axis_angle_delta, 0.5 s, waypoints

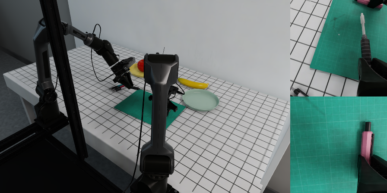R 336 -96 19, 22 0 -98, 1 -100 0, 13. L 334 113 90, 17 -60 -78, -95 -32 4, 13. Camera -351 -530 668, 64 51 -56, 63 -78 1

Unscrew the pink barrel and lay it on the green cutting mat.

right position: -0.1 0.1 1.0; rotation: 0.15 -0.51 0.85 0.5; gripper: 2.4
left position: 0.1 0.0 0.0; rotation: 0.50 -0.86 0.13 0.4; gripper: 0.0
